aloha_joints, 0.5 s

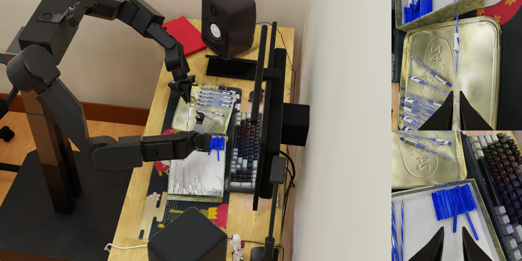R joints -43 14 32 -56 -6 61 27, 547 -55 64, 26 62 -74, 96 -16 21, 23. L joints 34 -42 -51 92 14 -42 -33, 435 164 57, 38 -43 -82, -91 -5 -40, 8. Camera 788 -1496 1726, -13 66 -74, 98 19 0
[0.586, -0.739, -0.895, 1.603, 0.251, -0.734, -0.573, 0.08, -0.753, 0.244, 0.557, -0.979, -0.106, 1.071, 0.472, 0.23]

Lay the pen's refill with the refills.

[0.559, -0.754, -0.873, 1.588, 0.231, -0.717, -0.459, 0.00, -0.721, 0.267, 0.554, -1.057, -0.112, 1.076, 0.480, 0.24]
